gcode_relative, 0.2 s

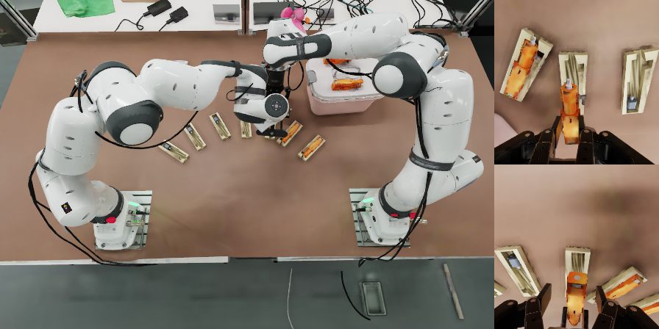R 433 -106 84, -44 3 -90, -8 -100 1, 61. L 388 -103 92, 47 -8 -88, 13 99 -2, 24. Camera -233 21 1052, 38 -1 -93, -2 -100 0

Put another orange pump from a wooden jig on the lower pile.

T1 G91 G1 X0.1 Y-0.2 Z0.3 A0.0 B0.0 C0.0 S60.4
T2 G91 G1 X-0.2 Y0.4 Z0.1 A-0.1 B0.3 C0.1 S0.0
